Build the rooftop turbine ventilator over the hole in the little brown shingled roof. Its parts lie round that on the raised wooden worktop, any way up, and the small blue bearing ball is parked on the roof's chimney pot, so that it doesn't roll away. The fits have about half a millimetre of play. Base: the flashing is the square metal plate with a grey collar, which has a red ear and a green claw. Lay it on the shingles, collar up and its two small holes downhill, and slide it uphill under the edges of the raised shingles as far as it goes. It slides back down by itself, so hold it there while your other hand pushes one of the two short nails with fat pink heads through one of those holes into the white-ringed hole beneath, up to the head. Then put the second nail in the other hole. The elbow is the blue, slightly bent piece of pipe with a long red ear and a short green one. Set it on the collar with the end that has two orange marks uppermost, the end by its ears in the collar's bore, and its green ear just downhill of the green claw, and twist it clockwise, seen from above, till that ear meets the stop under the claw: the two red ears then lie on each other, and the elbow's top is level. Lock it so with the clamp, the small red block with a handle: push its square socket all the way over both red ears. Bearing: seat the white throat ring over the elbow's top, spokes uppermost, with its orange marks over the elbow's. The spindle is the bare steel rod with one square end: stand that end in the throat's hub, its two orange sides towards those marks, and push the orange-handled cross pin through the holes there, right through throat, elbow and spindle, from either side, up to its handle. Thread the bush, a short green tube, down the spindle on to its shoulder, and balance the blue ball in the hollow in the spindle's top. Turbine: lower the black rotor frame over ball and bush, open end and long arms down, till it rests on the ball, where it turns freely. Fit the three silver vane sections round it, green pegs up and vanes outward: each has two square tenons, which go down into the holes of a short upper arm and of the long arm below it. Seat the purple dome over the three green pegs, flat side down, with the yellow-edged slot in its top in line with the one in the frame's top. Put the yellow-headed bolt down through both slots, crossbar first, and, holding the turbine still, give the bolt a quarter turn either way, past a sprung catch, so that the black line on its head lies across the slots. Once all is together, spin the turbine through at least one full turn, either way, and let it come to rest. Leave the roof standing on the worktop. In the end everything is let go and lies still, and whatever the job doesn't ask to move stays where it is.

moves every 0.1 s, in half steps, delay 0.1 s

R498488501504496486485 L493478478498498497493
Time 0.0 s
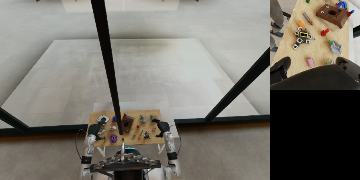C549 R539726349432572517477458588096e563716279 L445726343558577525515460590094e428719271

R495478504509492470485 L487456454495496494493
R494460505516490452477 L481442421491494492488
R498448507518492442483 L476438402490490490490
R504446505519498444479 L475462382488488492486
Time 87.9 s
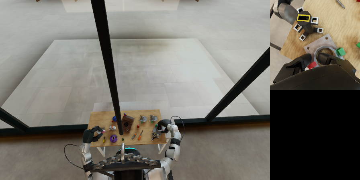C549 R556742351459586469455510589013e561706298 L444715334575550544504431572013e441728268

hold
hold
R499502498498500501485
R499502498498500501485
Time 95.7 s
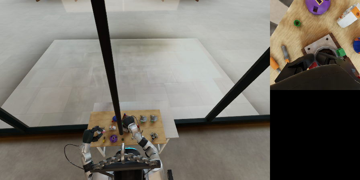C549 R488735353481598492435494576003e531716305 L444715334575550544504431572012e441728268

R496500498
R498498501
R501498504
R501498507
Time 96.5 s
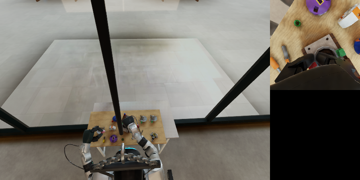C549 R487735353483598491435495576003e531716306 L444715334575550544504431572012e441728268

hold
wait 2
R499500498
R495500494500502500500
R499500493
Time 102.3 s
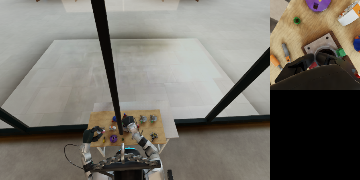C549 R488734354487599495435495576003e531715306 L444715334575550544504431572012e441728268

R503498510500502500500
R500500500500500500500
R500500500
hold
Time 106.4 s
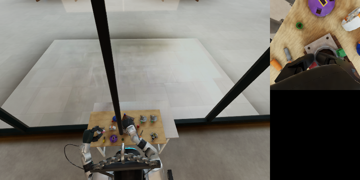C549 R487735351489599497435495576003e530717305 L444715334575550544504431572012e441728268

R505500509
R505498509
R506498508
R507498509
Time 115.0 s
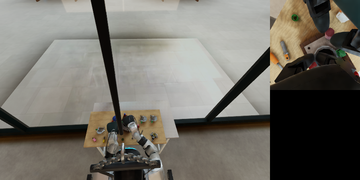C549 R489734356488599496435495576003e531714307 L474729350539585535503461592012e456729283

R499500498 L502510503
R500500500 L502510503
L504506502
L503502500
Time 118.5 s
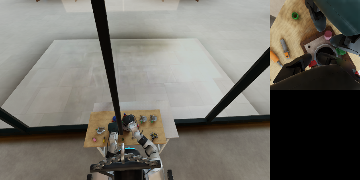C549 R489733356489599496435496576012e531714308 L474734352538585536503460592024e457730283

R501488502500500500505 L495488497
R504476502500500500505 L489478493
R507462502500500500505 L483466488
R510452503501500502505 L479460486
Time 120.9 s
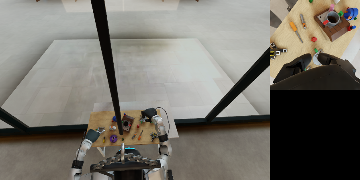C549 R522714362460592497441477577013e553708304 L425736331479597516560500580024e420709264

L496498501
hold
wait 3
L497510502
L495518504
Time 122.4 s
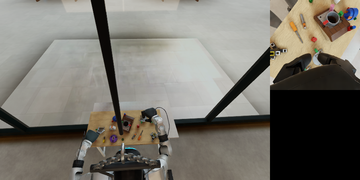C549 R522714362460592497441477577013e553708304 L422743332480597515558499582024e421711265

L504504502
L503504500
L504502502501502502474
L504502502501502502474
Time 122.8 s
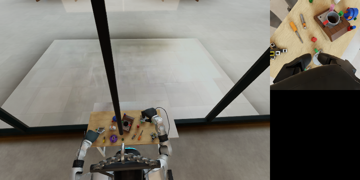C549 R522714362460592497441477577013e553708304 L422743332480597515558499581018e421711265

L503500500501502502483
L503500500500502500491
L503500500500502500491
L502500499500500500491
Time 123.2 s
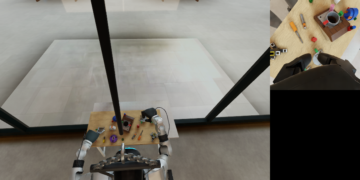C549 R522714362460592497441477577013e553708304 L422743332479597516559499581013e421711265

hold
hold
hold
hold
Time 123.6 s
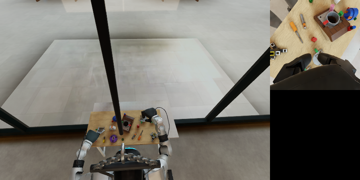C549 R522714362460592497441477577013e553708304 L423743332479597516559499581013e421711265

R477478490507486505508 L497488500
R454454480512474508508 L498474501
R421438458522456511511 L535436508505496483491
R398434443528444513510 L574404516514492466491
R402448435528444513511 L608394514512490444491
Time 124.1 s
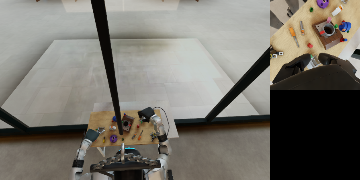C549 R511705356455589497428466560018e551708306 L428735333485597518557494582013e422711266

R411456436526448513510 L619402508506490434491
R428476448520460509508 L616424505494494428491
R440492456516468508507 L612440506486500427491
R465498475509482505506 L609456515477506429491
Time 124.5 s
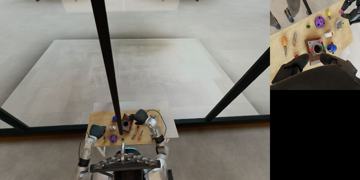C549 R498700347450587497418455536023e548709306 L447719336525595520544471585013e427717274

R482502486504490502505 L611466521473512430491
R492502496500496500505 L621474534466518435491
R493502498500498500505 L630478542463522440491
R493500498 L626484540464524457491
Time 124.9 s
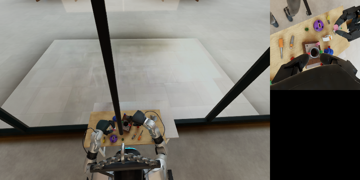C549 R497700346450587497417454532024e547710306 L468711342562578503539466586013e436719287

R494500499 L620490532466524470491
L595500519475518484491
L580504511483516491491
L547506501490510497491
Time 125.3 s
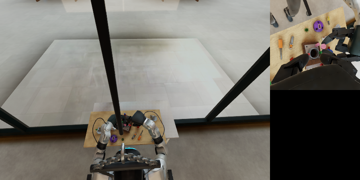C549 R496700346450587496417454532024e547710306 L485710347573567484543474587013e445717298

L526502500497506500491
L512498498
L512496498
L512496498
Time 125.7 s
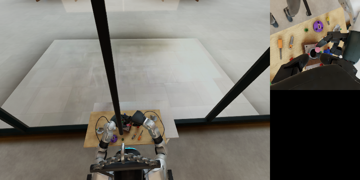C549 R496700346450587496417454532024e547710306 L487711347573566482544476587013e447717300

L512496498
L507496499
L504498499
hold
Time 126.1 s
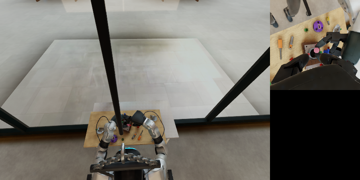C549 R496700346450586496417453532024e547710306 L488710347572566481545476586013e447717300

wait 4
R493510501500504503500
R487520500498506504500
R484524500498508504500
R487520500498506501500
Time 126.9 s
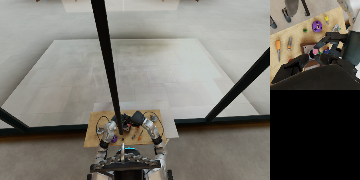C549 R495702346448586497419452534024e546711306 L488710347572566481545475586013e447717300

R492514499
R494514499
R493514498
R490516497
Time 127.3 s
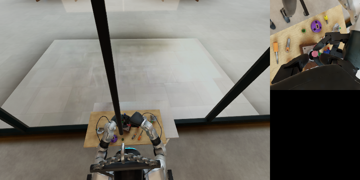C549 R493704346448585498420452535024e545713305 L488710347572566481545475586013e447717300

R492518499
R496514498
R499510498
R500506497
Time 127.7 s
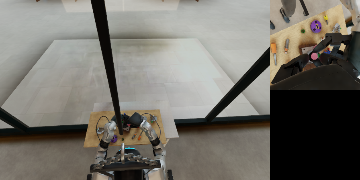C549 R492706346448585498420452536024e544714304 L488710347572566481545475586013e447717300

R500504497
R502504499
R500504497500502500474
R500502500500502500474
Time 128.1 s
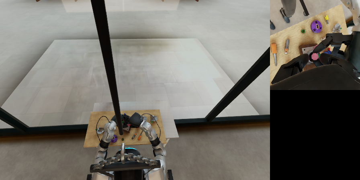C549 R492707346448585497420452536021e544714304 L488710347572566481545475586013e447717300

R499500498500500500483
R499500498500500500490
R500500500500500500490
R500500500500500500490
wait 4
L500500500500500500521
L500500500500500500521
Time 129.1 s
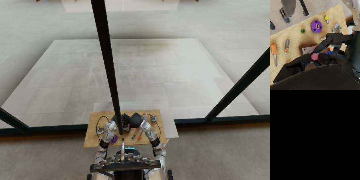C549 R492707346448585498420452536013e544714304 L488710347572566481545475586013e447717300

L500500500500500500515
L500500500500500500510
L500500500500500500508
L500500500500500500507
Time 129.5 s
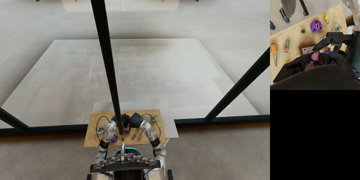C549 R492707346448585498420452536013e544714304 L488710347572566481545475586022e447717300

L500500500498500501506
L500500500500500500505
L500500500500500500505
L499502498500500500505
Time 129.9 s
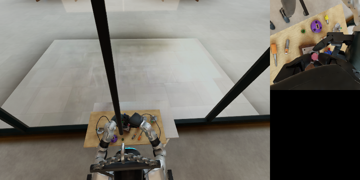C549 R492707346448585498420452536013e544714304 L488710347572566481545475586024e447717300

L499502498498500501505
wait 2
L491492502
L481482505
L468468508
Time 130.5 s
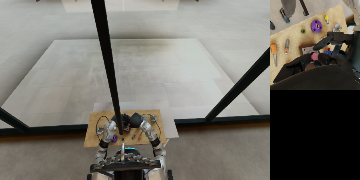C549 R492707346448585498420452536013e544714304 L487710347572567481545476586024e446716300

L460462511
L444466519502500486500
L430474527501496476500
L401496530506490462500
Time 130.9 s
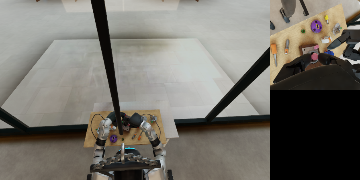C549 R492707346448585498420452536013e544714304 L480704350574565481544475586024e443713301

L380518529508484455500
L381534518512482454500
L397534508515480458500
R490508503498492488490 L425534498514484469500
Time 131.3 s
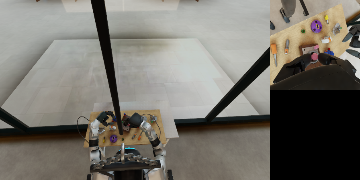C549 R492707346448585498420452536013e544714304 L461709354588546491528464589024e439716296

R479516506496486475490 L445532495511486478500
R472544507492478455490 L472518497507492489500
R472570504489476445490 L486506498505496496500
R480588501489474437490
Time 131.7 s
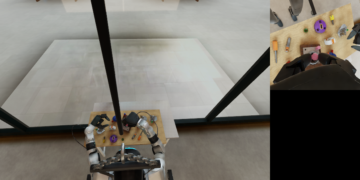C549 R487711347466594491409470528013e541709309 L452715353593536500517457589024e437718293

R488592502490476436490
R500582500492480445490
R504568502495484455490
R507548502498490471490
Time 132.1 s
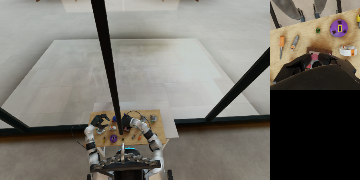C549 R486724347497599485401499517013e537705313 L452715353593535500517456588024e437718293

R505530503499496483490
R502514503501498494490
R500504503
hold
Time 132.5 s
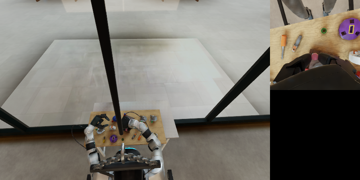C549 R487729347507598483401509514013e536705313 L452715353594535500517456588024e437718293

hold
hold
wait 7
R501504502
R502510506
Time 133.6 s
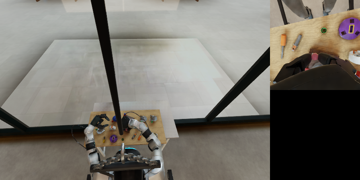C549 R487729347507598484401509513013e535705313 L452715353594535500517456588024e437718293

R501508504
R501504502
R500502500
R500504500
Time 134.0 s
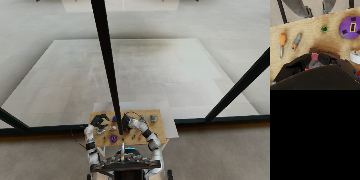C549 R487730348507598484401509513013e535705314 L452715353594535500517456588024e437718293

R500506503
R501508502
R501508502
R501508502
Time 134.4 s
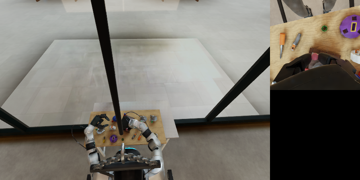C549 R487731348507599484401509513013e535705314 L452715353594535500517456588024e437718293

R501508502
R501508502
R501512502
R500514503
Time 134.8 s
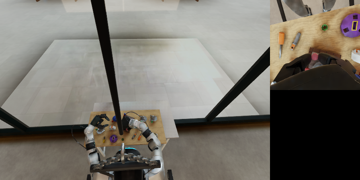C549 R488732349507599484401509514013e535705314 L452715353594535500517456588024e437718293

R500514503
R501516502
R500510500
R499506498
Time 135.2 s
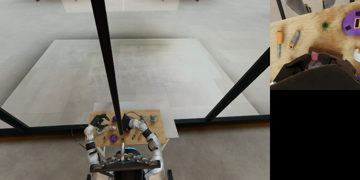C549 R488734350507599485401509514013e535705314 L452715353594535500517456588024e437718293

R499504498
R498504497
R498504497
R500502497
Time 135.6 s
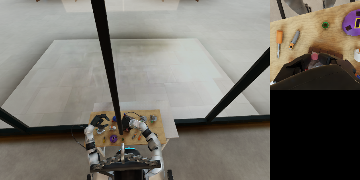C549 R488734350507599485401509513013e535705314 L452715353594535500517456588024e437718293

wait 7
R499502498499500498520
R499502498499502498520
R500502500499502498516
R502496503501502502510
R501494504503500500508
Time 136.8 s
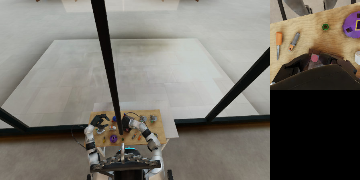C549 R488735349508598483401510513021e535705313 L452715353594535500516456588024e437718293

R501494504503500500507
R501496504501502502506
R501496504501502502505
R500496503501500502505
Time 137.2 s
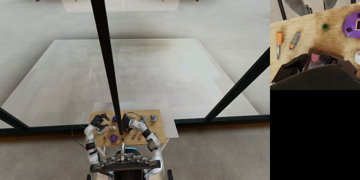C549 R488735350508598484401510514023e535705313 L452715353594535500516456588024e437718293

R500498503500500500505
R500498500500500500505
R500500500500500500505 L509496518491494495508
L517492538480486491508
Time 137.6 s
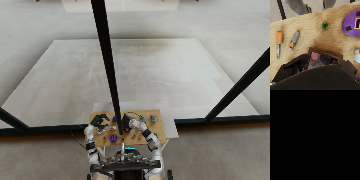C549 R488734350507598484401510514024e535704314 L452714354594534501515457589025e438717294

R500490503 L530502563466474489512
R501476504 L537514575455466492511
R498460507 L537528575451460496514
R497454505 L530538570448456503512
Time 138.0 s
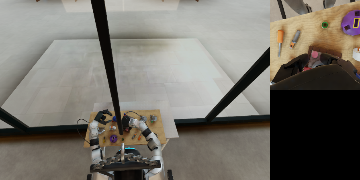C549 R488731351508599485401510514024e535703314 L458714365595528511496477597032e443715300

R521452517499508508500 L525544557450454511514
R548454526500516516500 L522546547451452519512
R588456540503526523500 L515542534454452526514
R606460544507532528500 L510538525458452531512
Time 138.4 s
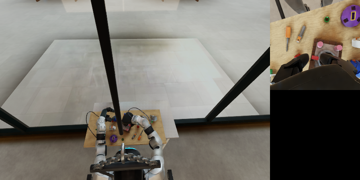C549 R496723356500599485403504523024e540700314 L463720375588539526470503595040e450711306

R620464542511536530500 L500534510463452534512
R621464537514536527500 L496528501467454539510
R610468525515530522500 L489516496474460538509
R596474518515526516500 L487508493480466539507
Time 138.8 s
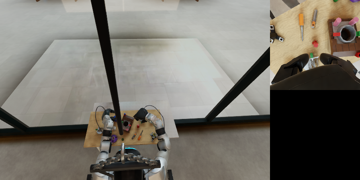C549 R515719362485599492410490542024e551700310 L464725376573558537447513584046e456707310

R573488511513520513500 L487510490485474532506
R557496508510516510500 L488510492490480529505
R531500504507508505500 L492502496495488519505
R516500500 L497496500500494513505
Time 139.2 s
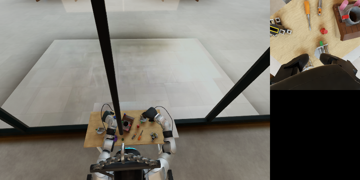C549 R528717364478598502417480552024e557700306 L462728374557572540433513573048e460705311

R507502499 L500492503502498509505
R507502499 L502490503503500508505
R506502501 L501492502502502506505
R506502501 L501492502502502506505
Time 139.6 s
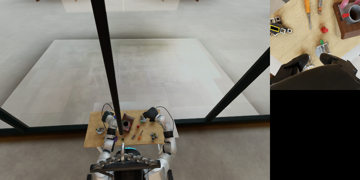C549 R529717364478597503417480552024e558700305 L462728374555573540432512572048e460705311

R504502499 L502492503502502506505
L501494502502500503505
L500498500501500502505
L500500500500500500505
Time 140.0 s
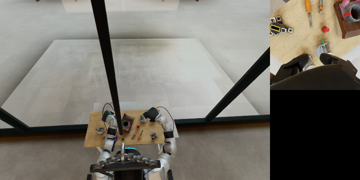C549 R529717364478598503417480552024e558700305 L462727374554574541432509573048e461704311

L500502500498500501505
L500502500498500501505
hold
hold
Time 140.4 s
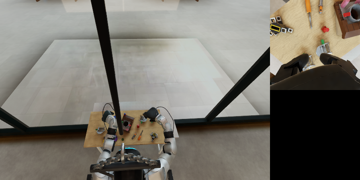C549 R529717364478598503417480552024e558700305 L462727374554574540432509573048e461704311

hold
L498510501
L500520503
L500524503
L500524500
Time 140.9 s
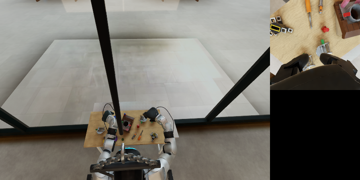C549 R529717364478598503417480552024e558700305 L462729375552575541432507573048e461705311

L500522497
L502522499
L502522499
L502522499
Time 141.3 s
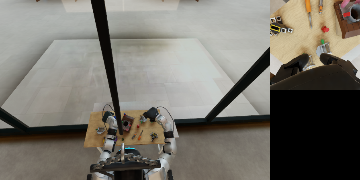C549 R529717364478598503417480552024e558700305 L462731375552575541432508573048e461706311

L500516497
L500510497
L502506499
L502506499
